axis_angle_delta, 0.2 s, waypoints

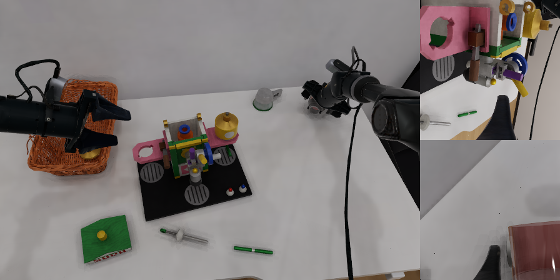R 611 -406 32, 53 -11 -84, -58 -77 -27, 71. L 396 134 243, 18 -83 -53, 12 -52 85, 66. Camera 8 -5 695, 60 -7 -80, -11 -99 0

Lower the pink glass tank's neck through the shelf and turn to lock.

right position: 0.2 0.1 -0.3; rotation: 0.97 -0.26 -0.03 0.5
left position: 0.0 0.0 0.0; rotation: 0.28 -0.96 -0.01 0.3; gripper: 6.5
